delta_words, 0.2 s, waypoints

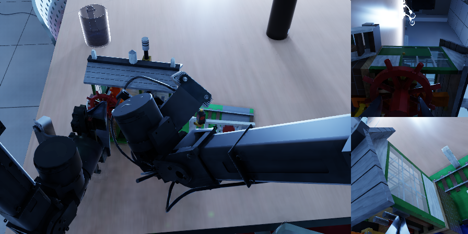R -30 472 488, -2 34 94, 72 66 -22, 0. L -140 489 489, 18 1 98, 3 -100 0, 33. Camera 601, 0 72 70, 100 0 0

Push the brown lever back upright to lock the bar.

R right 0 tipaway 0 L left 2 up 1 near 1 ccw 1 tipleft 2 open 1
